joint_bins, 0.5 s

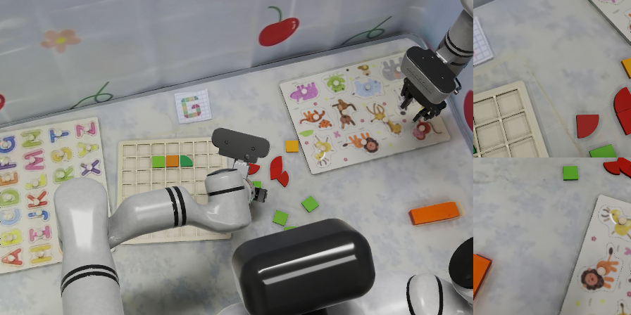R joints 52 68 -119 -34 -90 -92 59, 374 -380 132, -6 16 -98, 94 35 0, 30. L joints -73 -106 150 83 133 64 -245, 338 -34 41, 31 -20 -93, -53 -85 0, 23. Camera -47 97 1212, 36 -11 -93, -28 -96 0

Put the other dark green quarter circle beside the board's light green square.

128 128 128 128 128 128 128 120 144 153 126 134 116 126 136 77
